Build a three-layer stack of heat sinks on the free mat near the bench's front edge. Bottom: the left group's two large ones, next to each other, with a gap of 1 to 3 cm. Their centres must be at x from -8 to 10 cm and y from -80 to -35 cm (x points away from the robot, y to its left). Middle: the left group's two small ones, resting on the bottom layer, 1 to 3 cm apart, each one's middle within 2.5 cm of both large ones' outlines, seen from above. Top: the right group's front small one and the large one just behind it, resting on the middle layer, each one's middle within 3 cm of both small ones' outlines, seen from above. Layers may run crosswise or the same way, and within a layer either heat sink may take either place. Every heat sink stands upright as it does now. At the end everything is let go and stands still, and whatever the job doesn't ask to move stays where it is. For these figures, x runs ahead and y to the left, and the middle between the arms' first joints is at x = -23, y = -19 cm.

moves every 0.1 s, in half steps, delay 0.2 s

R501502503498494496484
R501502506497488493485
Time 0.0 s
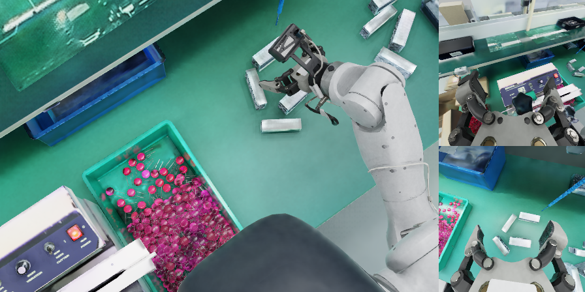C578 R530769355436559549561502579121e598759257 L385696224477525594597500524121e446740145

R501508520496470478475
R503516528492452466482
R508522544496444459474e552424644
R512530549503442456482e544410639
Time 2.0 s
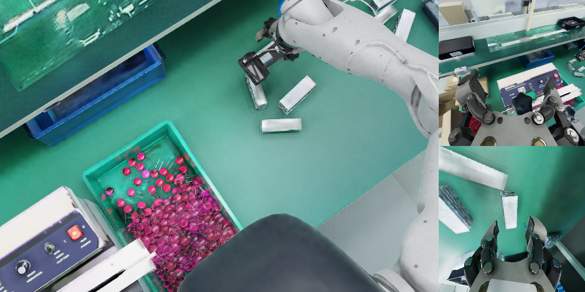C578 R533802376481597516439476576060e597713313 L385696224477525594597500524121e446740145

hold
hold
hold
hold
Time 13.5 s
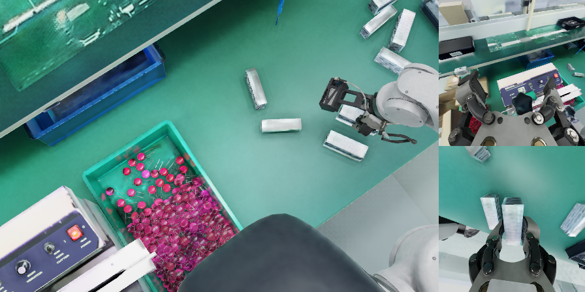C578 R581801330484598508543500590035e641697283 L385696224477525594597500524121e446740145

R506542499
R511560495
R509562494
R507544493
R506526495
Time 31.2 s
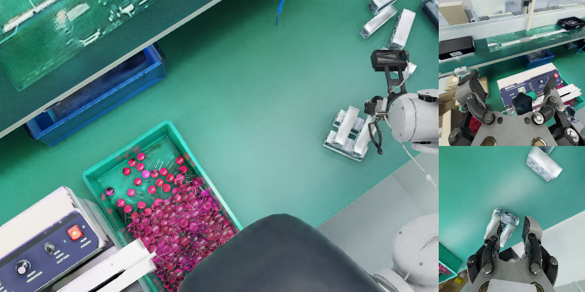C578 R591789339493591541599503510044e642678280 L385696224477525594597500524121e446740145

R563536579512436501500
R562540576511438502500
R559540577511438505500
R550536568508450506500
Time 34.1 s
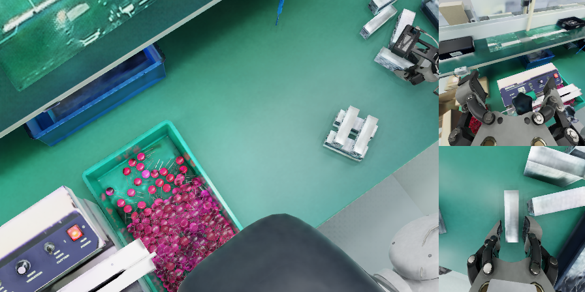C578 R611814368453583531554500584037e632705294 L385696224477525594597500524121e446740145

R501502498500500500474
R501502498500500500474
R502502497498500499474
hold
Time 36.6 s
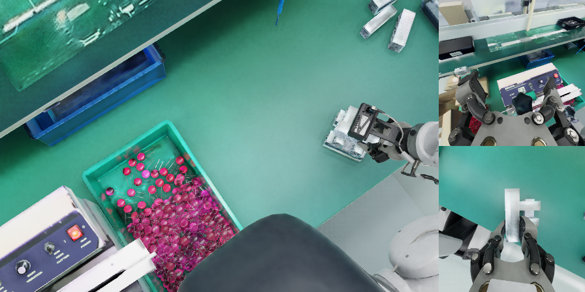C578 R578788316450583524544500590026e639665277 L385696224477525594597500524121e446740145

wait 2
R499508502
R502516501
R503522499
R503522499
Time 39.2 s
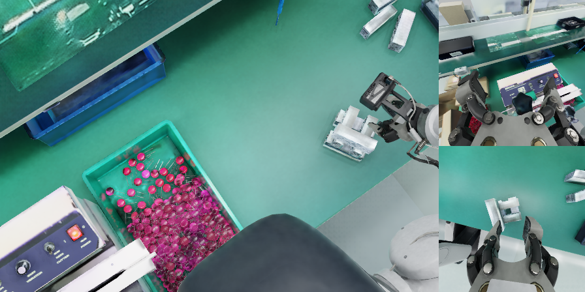C578 R586779329463586534568500573049e639660272 L385696224477525594597500524121e446740145

R549530627491568496500
R543548626491568499500
R544560627490568500500
R539566624488568504500
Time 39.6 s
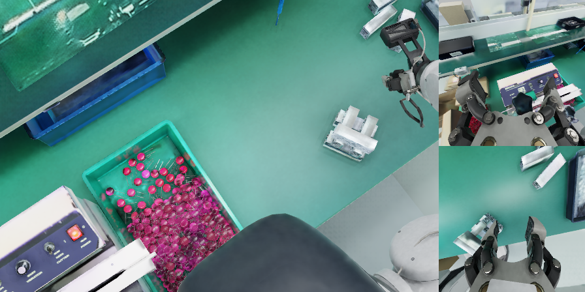C578 R600783354489591540595499530058e640674280 L385696224477525594597500524121e446740145

R539566624488568504500
R528558604491556506500
R516550583494546508500
R507530551497528505500
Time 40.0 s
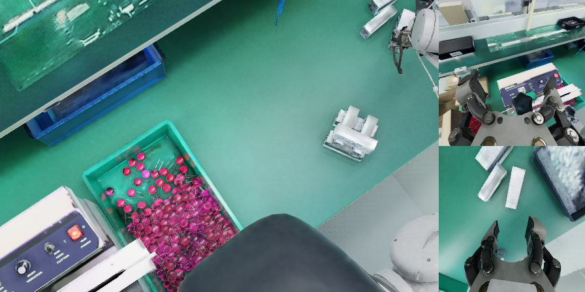C578 R612796378508594533598498482058e633697293 L385696224477525594597500524121e446740145

R495514528499514504500
R494502513
R497498505
R498498503
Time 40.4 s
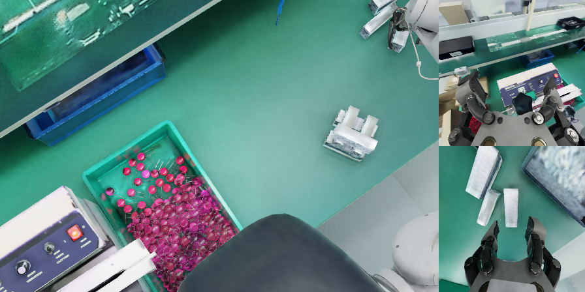C578 R614802387511595529593500464058e625709299 L385696224477525594597500524121e446740145

hold
R498498503
R496496502
hold
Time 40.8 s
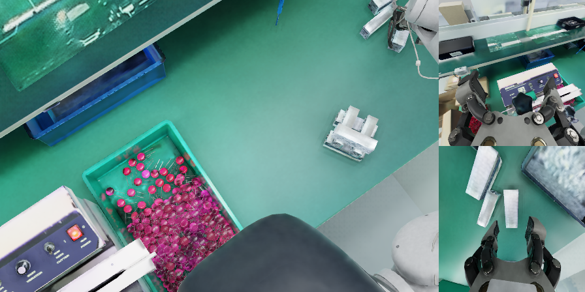C578 R614802388511595529593500464058e625709300 L385696224477525594597500524121e446740145

hold
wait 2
R500522500
R498544499
R498560496
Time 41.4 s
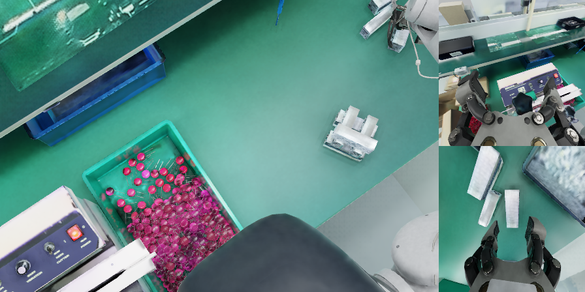C578 R614802388511595529593500464058e624710300 L385696224477525594597500524121e446740145

R499564494
R502546494
R502528494
R502514497
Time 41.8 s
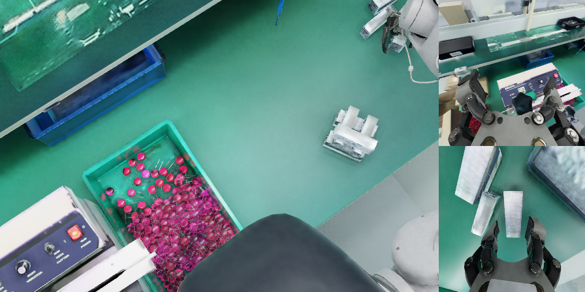C578 R613812388510595530593501464058e620715301 L385696224477525594597500524121e446740145

R502510497
R502506497498498499460
R502506497498498499460
R501504498498500499460
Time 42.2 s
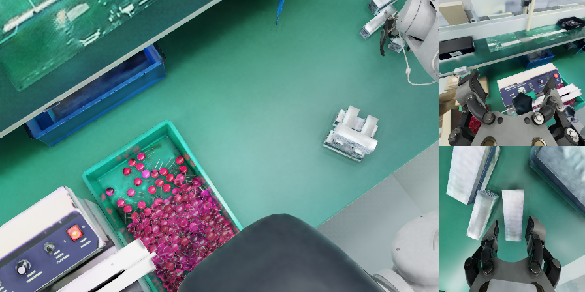C578 R613814388510595529593501464052e619716301 L385696224477525594597500524121e446740145

R500502500500500500464
R500502500501500498464
R501502498500500500465
hold
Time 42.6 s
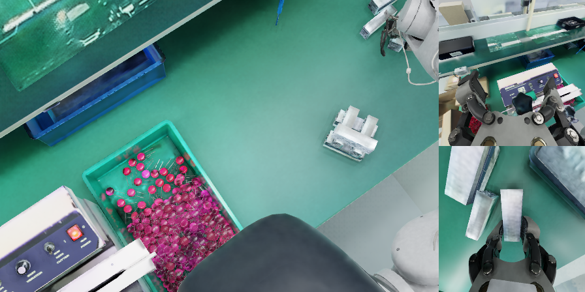C578 R613814388511595529593500464036e619716301 L385696224477525594597500524121e446740145

hold
hold
hold
hold
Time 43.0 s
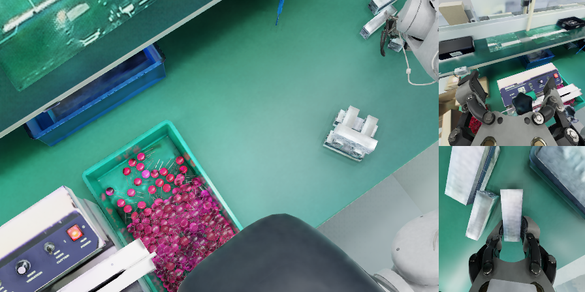C578 R613814388511595529593501464035e620716301 L385696224477525594597500524121e446740145

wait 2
R501488498
R501474498
R498432496501494498490
R493398493503490499490
R480382465504468501490
R468382437503448499490
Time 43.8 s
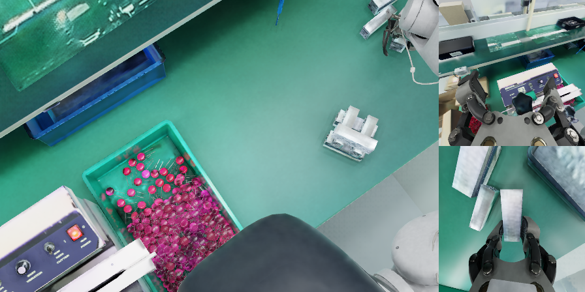C578 R613807386510596528594500467035e624710299 L385696224477525594597500524121e446740145

R464396410501434498490
R464408400501430498490
R465436394502430497490
R465454399504430498490
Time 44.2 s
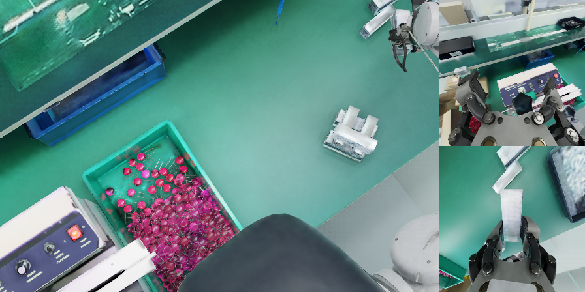C578 R604786371497595530600502506035e636690290 L385696224477525594597500524121e446740145

R463480395501430498490e503416461
R460492398501430498490e495430472
R460502395499430497490
R459504397499434497490
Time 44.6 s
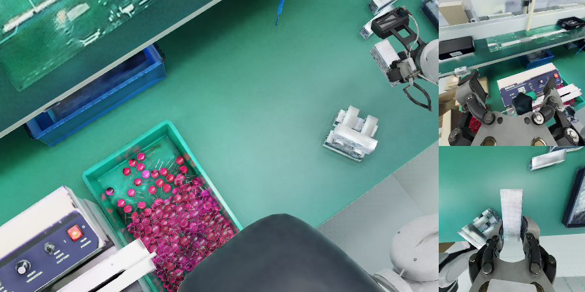C578 R593779347480595525579501561035e640671280 L385696224477525594597500524121e446740145

R466504414498446499490
R470502431499456502490
R483500462502474501490
R489500480500488500490
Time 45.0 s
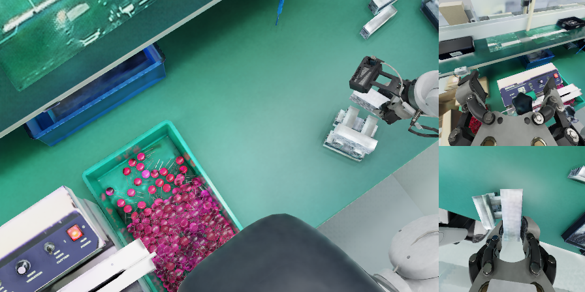C578 R587780331473595515551501586035e639665277 L385696224477525594597500524121e446740145

R495498497
R496496499
R496496502
R496496502
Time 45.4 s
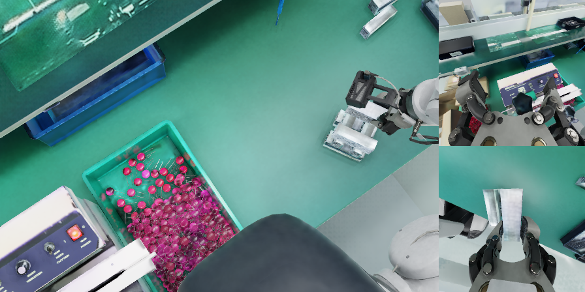C578 R585780327472595512544501590035e639664276 L385696224477525594597500524121e446740145

R495496504
R495496504
R496498502
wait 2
R499522502
R501544503
R502558497
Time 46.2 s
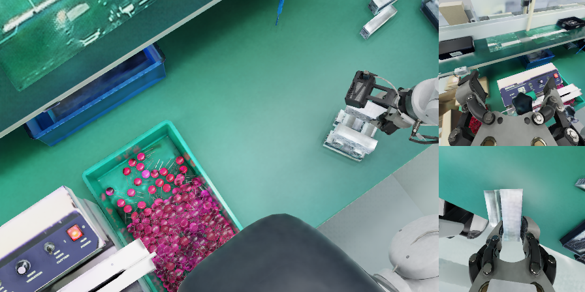C578 R585780327472595513543500590036e639665277 L385696224477525594597500524121e446740145

R503562495
R502546494
R502528497
R503512499
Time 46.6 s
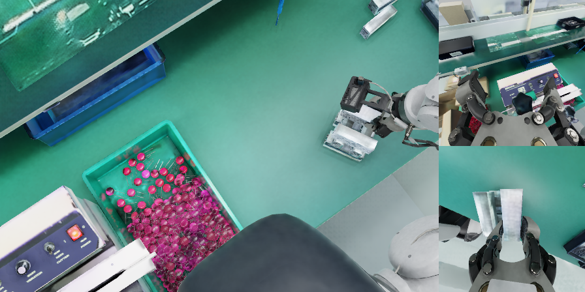C578 R585790328472595513543500590036e639671281 L385696224477525594597500524121e446740145

R503506499
R504504498
R504504498
R504504498
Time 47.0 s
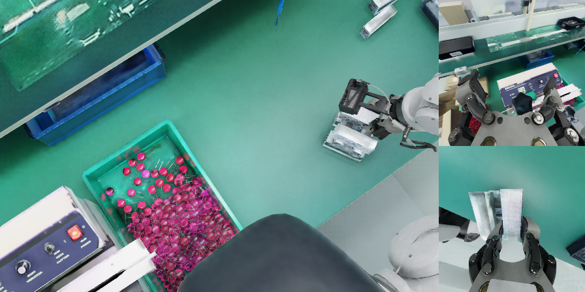C578 R585793327472595513543501590036e639672282 L385696224477525594597500524121e446740145

R503502499
hold
R502500501500500500514
R500500500500500500508
R501484498500500500506
R501470498
R509430497
R519396494
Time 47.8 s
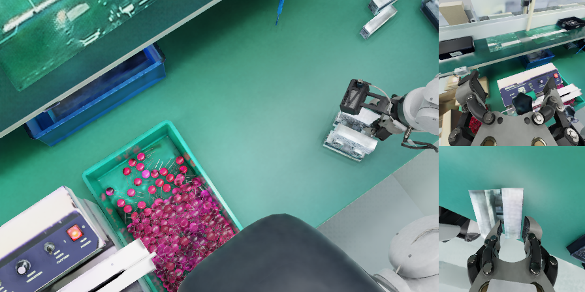C578 R585791327472595512543501590043e639670281 L385696224477525594597500524121e446740145

R549404485503500499540
R571428478504500498540
R561464478502502497540
R535486488501502498535
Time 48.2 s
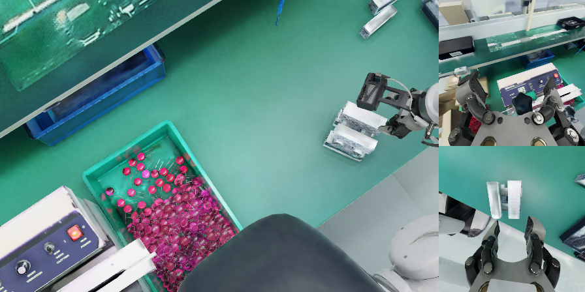C578 R593773323471595512542502591075e638657271 L385696224477525594597500524121e446740145

R512498493500500500523
R504498498500500500511
hold
hold
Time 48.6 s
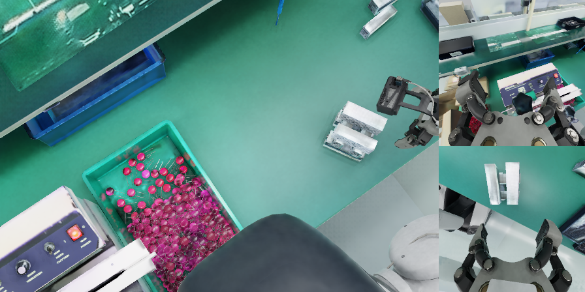C578 R597772321472595513543501590108e637652266 L385696224477525594597500524121e446740145

hold
hold
hold
hold
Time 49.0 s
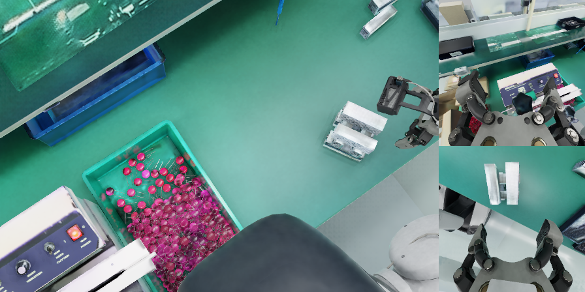C578 R598772321472595513543501590109e637652266 L385696224477525594597500524121e446740145

hold
hold
hold
hold
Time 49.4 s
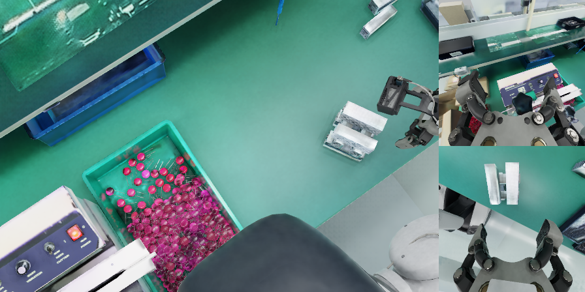C578 R598772321472595513543501590109e637652265 L385696224477525594597500524121e446740145

hold
hold
hold
hold
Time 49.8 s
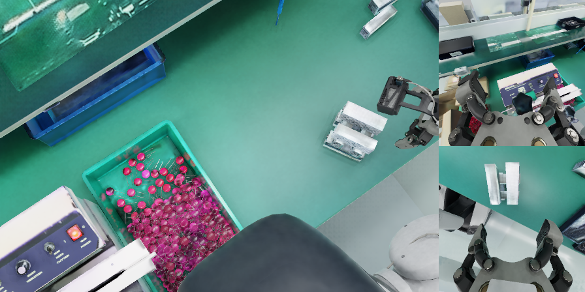C578 R597772321472595513543501590109e637652265 L385696224477525594597500524121e446740145

done
